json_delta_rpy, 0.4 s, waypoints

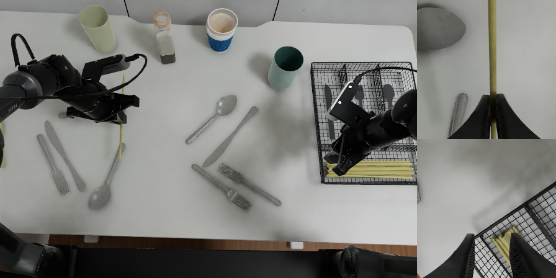R 236 -284 109, 0 28 -96, 80 -58 -17, 28. L 314 187 88, 4 -34 -94, 3 -94 34, 4. Camera -1 -1 845, 33 -1 -94, 1 -100 2

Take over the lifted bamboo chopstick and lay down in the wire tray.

{"right": {"position": {"x": -0.4, "y": 123.7, "z": 16.1}, "rotation": {"roll": 13.5, "pitch": 10.8, "yaw": -24.3}}, "left": {"position": {"x": -19.8, "y": -114.4, "z": 17.9}, "rotation": {"roll": -16.5, "pitch": 0.6, "yaw": -2.1}, "grip": 0.00}}
